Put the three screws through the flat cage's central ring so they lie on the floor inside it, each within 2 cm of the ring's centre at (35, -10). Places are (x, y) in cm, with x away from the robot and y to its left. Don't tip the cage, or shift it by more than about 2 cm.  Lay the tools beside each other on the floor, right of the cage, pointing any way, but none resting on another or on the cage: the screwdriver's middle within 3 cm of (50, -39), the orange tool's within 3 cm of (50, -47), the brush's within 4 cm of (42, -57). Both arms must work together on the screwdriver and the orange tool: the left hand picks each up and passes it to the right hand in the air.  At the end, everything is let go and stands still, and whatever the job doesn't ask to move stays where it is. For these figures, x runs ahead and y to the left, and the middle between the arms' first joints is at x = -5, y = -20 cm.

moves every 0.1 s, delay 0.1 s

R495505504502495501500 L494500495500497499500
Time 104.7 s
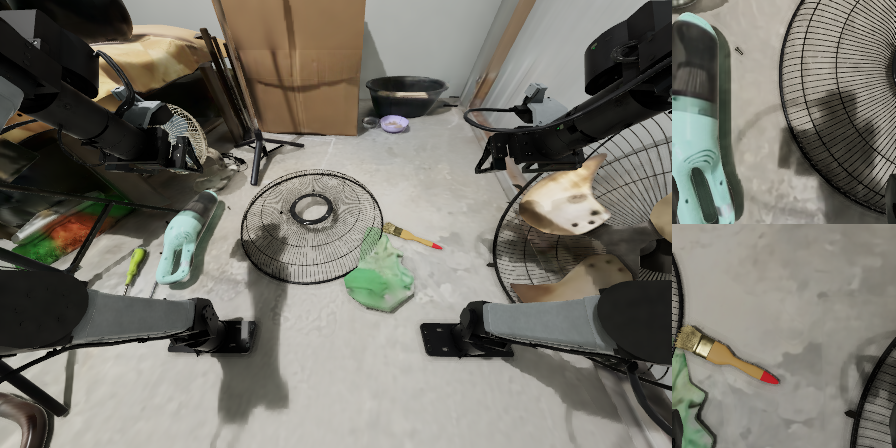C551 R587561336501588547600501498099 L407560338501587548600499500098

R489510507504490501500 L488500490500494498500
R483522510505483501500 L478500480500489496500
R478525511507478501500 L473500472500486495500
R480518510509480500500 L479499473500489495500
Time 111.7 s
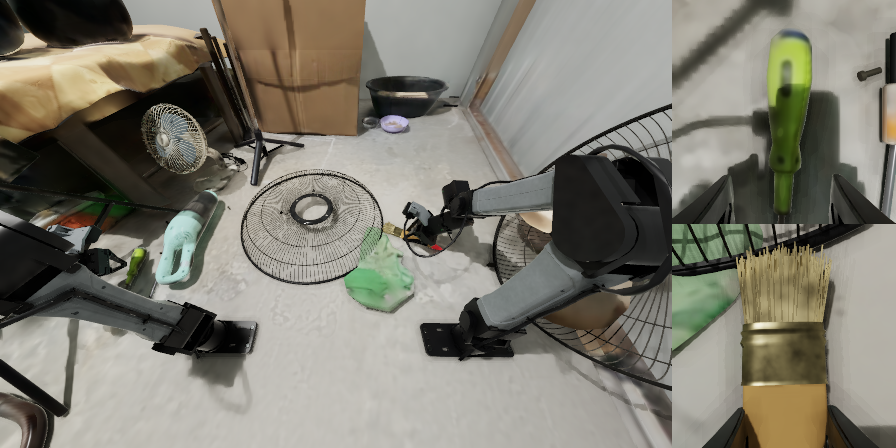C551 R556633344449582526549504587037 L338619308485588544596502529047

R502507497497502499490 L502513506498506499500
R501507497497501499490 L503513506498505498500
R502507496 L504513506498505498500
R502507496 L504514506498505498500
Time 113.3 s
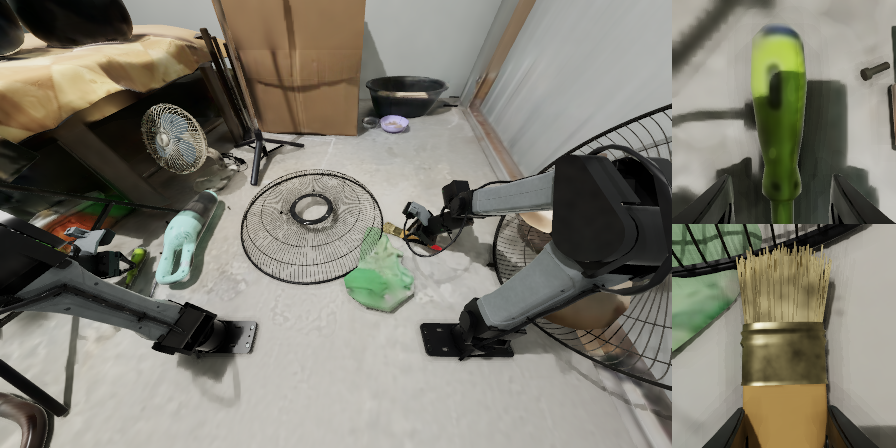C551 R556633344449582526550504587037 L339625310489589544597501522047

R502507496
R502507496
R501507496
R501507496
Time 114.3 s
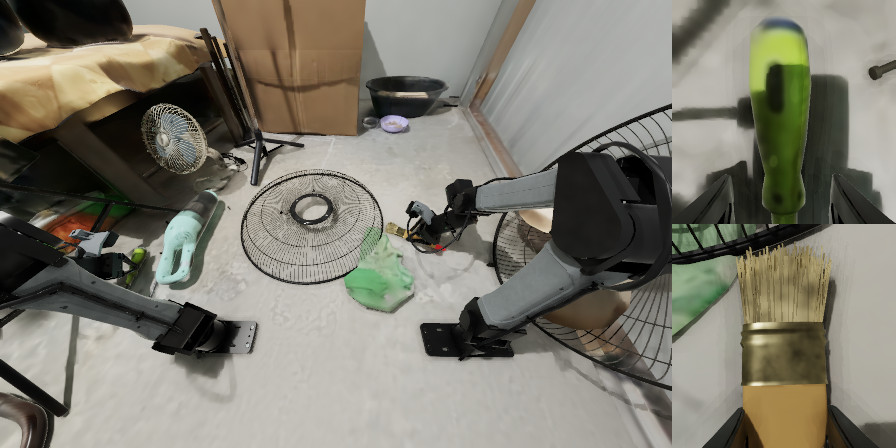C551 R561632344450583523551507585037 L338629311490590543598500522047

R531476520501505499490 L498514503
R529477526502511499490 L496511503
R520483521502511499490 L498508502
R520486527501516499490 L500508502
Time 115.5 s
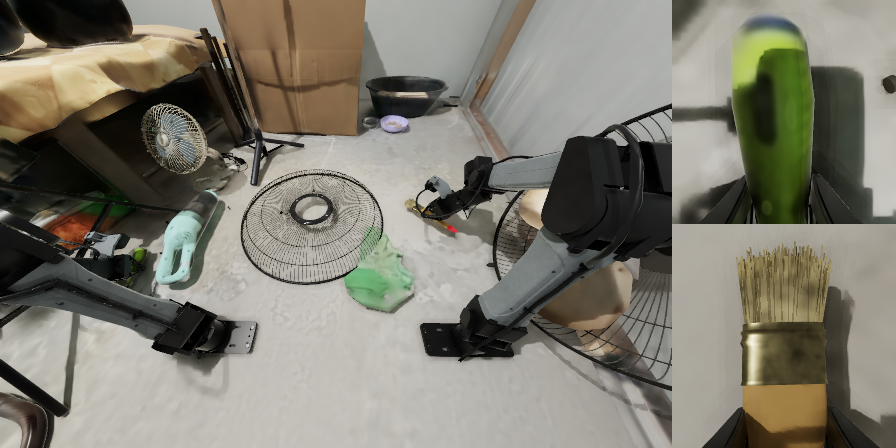C551 R578626366465586538582509557037 L338634313490589544598501521027

R527485542505520497490 L500504497499498500474
R529485544505522497490 L501504497499499500474
R526486540505519497490 L501504497499499500474
R525488541506520497490 L501504497
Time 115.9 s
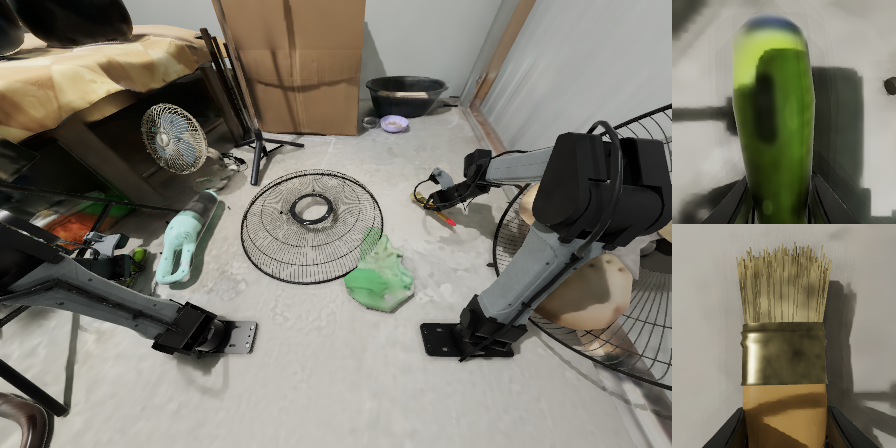C551 R584626376474586543591507541037 L338634313490589544598501521027

R523490539507520497490 L501504498
R522490537507518498490 L501504498
R516493532508514498490 L501504497
R510496527508512499490 L501504497
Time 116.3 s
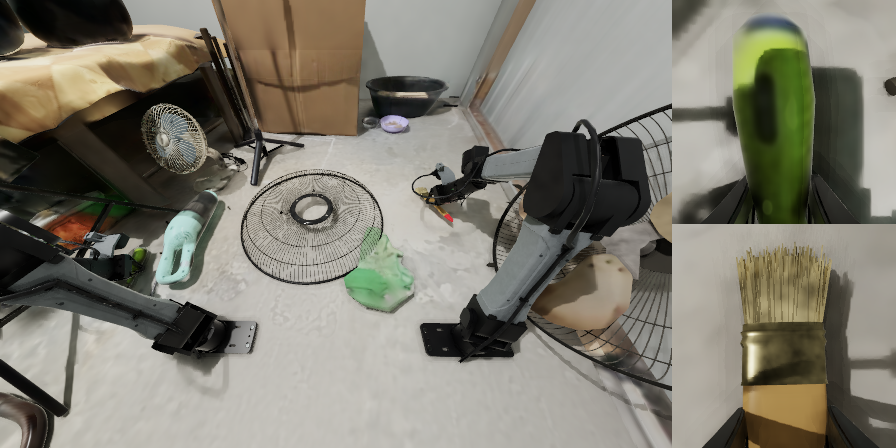C551 R589628382482587546597507525037 L338634313490589544598500522027

R508493523508508498490 L501504497
R506496519507505498490 L501504497
R507498514506503498490 L501504497
R506500512506502498490 L501504497
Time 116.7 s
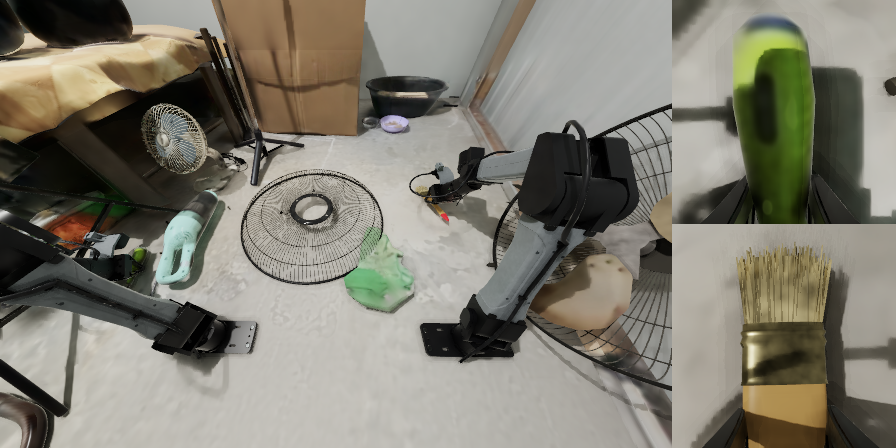C551 R589630385485586549598507519037 L338634313490589544598500522027

R506501510505501498490 L501504497
R505499509505501498490 L501504497
R505499509505501498490 L501504497
R505499508504501498490 L501504497
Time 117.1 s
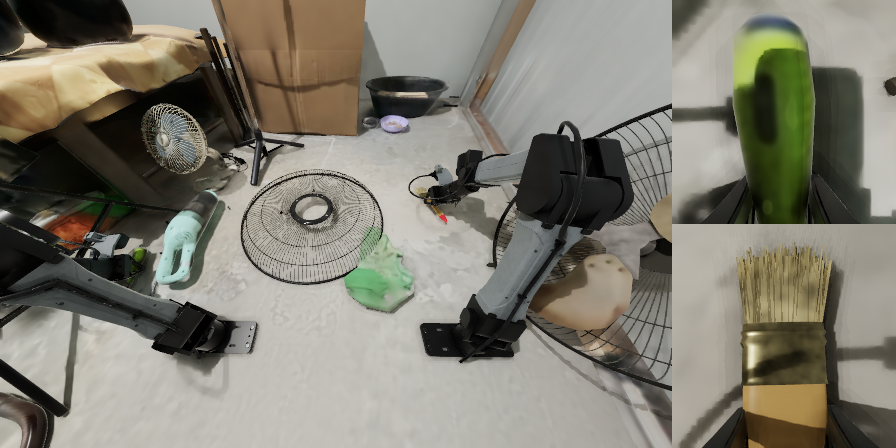C551 R589632385485586549598507519037 L338634313490589544598500522027

R505502508504501498490 L501504497
R505502507503501498490 L501504497
R505501506503501498490 L501504497
R505500505502501498490 L501504497
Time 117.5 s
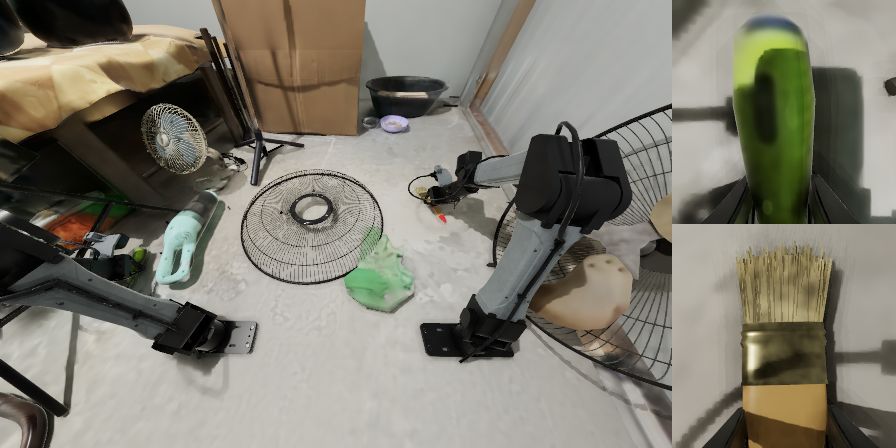C551 R590633386485585551598506519037 L338634313490589544598500522027

R505500504 L501504497
R505500504 L501504497
R505500504 L501504497
R504500504 L501504497
R504499503 L501504497
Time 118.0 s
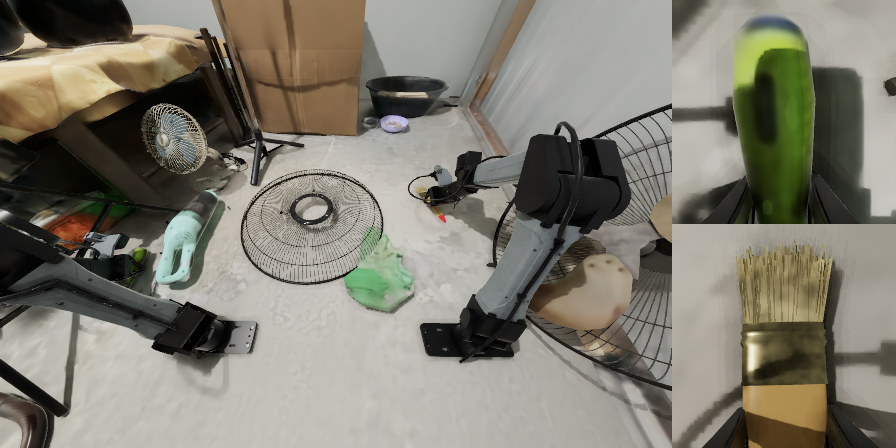C551 R590633387485584552598505519037 L338634313490589544598500522027

R503499502 L501504497
R502499501 L501504497
R501499501 L501504497
L501504497
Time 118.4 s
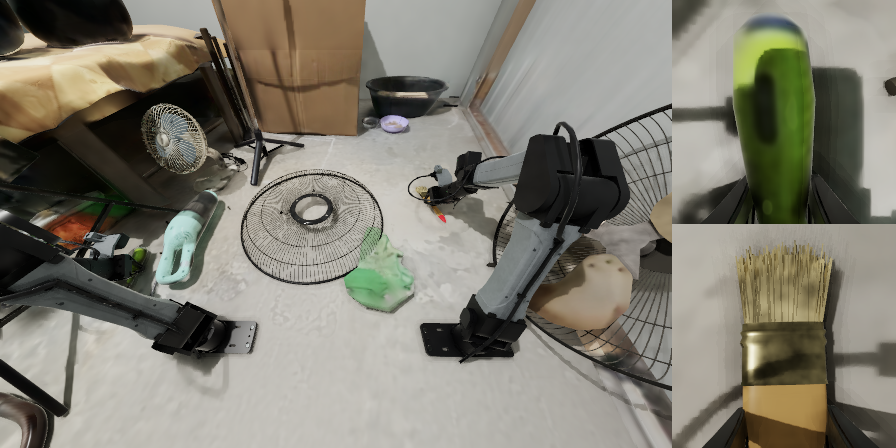C551 R590633387486584552598504518037 L338634313490589544598500522027

L501504497
L501504497
L501504497
R500499501501500500514 L506498498
R500499500500500500514 L511492498498500499490
R500499500500500500513 L523485498499500497490
L535477500500501494490
R499494497 L539465500502501487490
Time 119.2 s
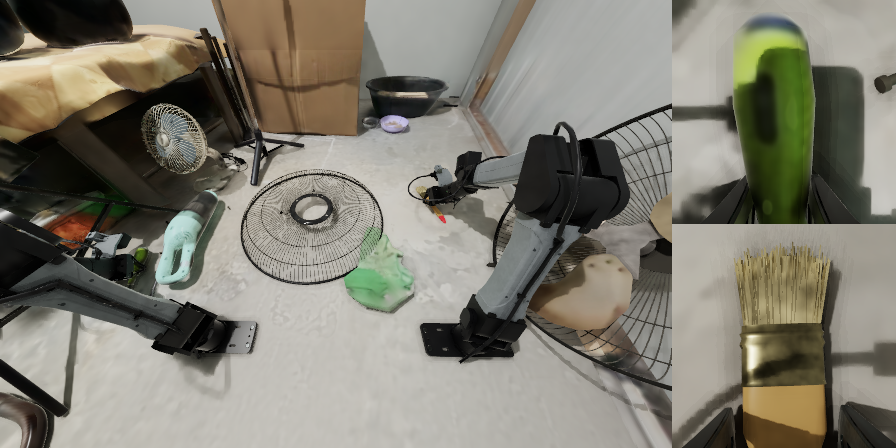C551 R591633387487584552598504518050 L343633313493590543598498522027

R499489495499499501500 L535456500504501482490
R499489495 L523461501505501485490
R496476490498498504500 L525453504507502483490
R492461487497497507500 L531447503507503480490
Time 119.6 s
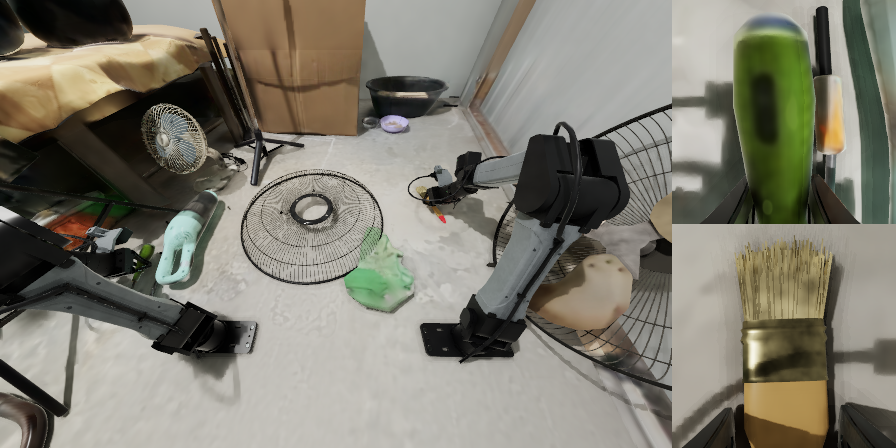C551 R590633386487585551598505518050 L351626313506590543596484521027

R484454485495497512500 L536442505508503478490
R479449489496498515500 L540443507508504478490
R477455491496499515500 L542453506507504480490
R469462486494499517500 L546458508507505480490
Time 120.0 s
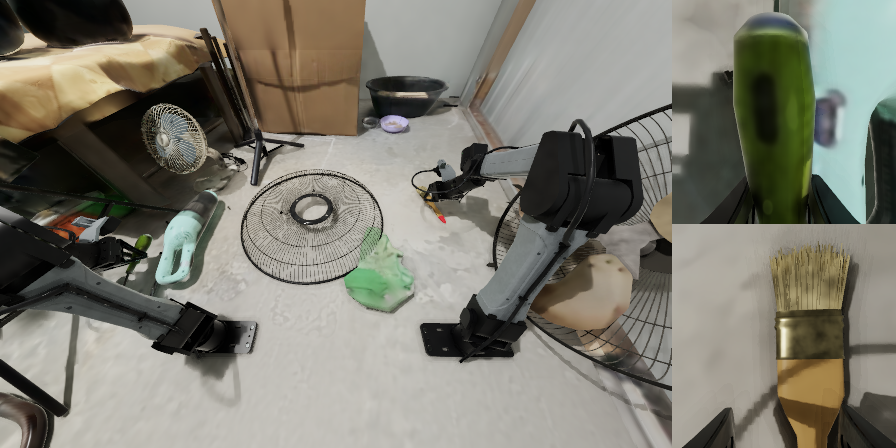C551 R587624383478586546597515519050 L358614314523586545592465518027

R461466482493499518500 L548459511507505481490
R456464481494500518500 L548458514508505482490
R451461483496500518500 L549459515508505483490
R450459484497500519500 L550459515508504483490
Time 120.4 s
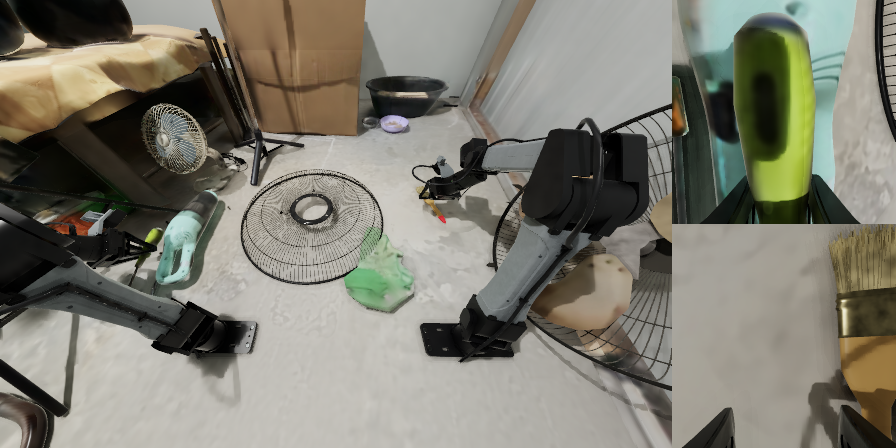C551 R577620379466586539594530516050 L371609316541580544585449513027

R450462482496501519500 L552461515508504483490
R464471484497501515500 L540467511507502486490
R463474482496501515506 L542470510506501485490
R461475481496501516506 L545473511505501483490
